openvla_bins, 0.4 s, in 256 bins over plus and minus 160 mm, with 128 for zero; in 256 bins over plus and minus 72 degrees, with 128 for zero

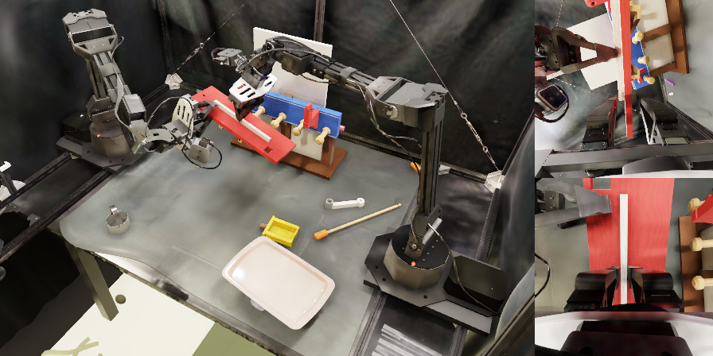R -67 -156 1064, -39 57 72, 54 -49 68, 8. L -143 -173 1078, 64 -41 65, -29 66 69, 30. Camera 855, 0 -74 -68

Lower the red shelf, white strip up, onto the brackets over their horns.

128 128 128 128 128 128 0 128 129 128 128 128 128 113
